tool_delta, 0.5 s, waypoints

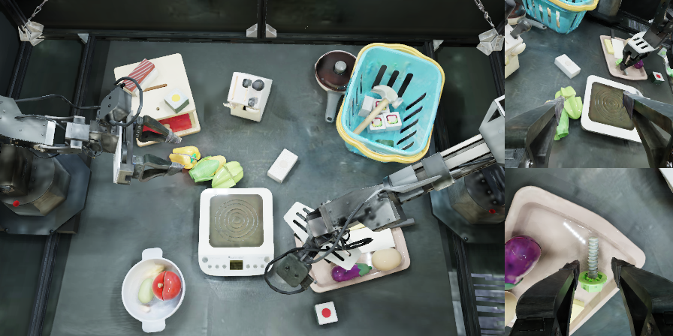R 142 863 176, 0 100 0, -76 0 65, 30. L -132 715 311, 93 38 4, 17 -32 -93, 60. Camera 895, 1 93 37, 100 -1 0

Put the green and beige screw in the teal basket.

R495497521501498500499 L500500500
